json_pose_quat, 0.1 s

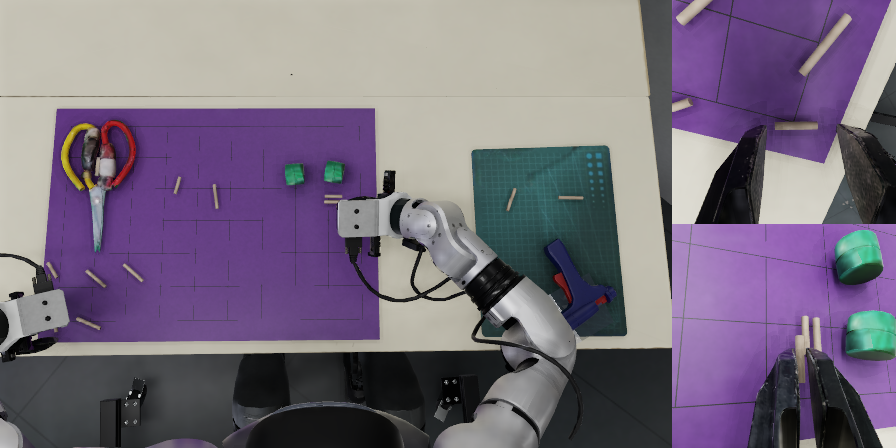R 325 -34 29, 26 64 -72, 94 -1 33, 4. L 159 395 26, 4 -18 -98, -96 -28 1, 39. Camera 149 1 864, 18 -2 -98, -1 -100 2
{"right": {"position": [0.325, -0.034, 0.029], "rotation": [0.126, -0.617, -0.692, -0.353], "gripper": 0.004}, "left": {"position": [0.159, 0.395, 0.026], "rotation": [0.059, 0.796, -0.599, 0.069], "gripper": 0.039}}

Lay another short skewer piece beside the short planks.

{"right": {"position": [0.326, -0.021, 0.023], "rotation": [0.126, -0.615, -0.692, -0.355], "gripper": 0.000}, "left": {"position": [0.161, 0.397, 0.020], "rotation": [0.058, 0.794, -0.601, 0.071]}}
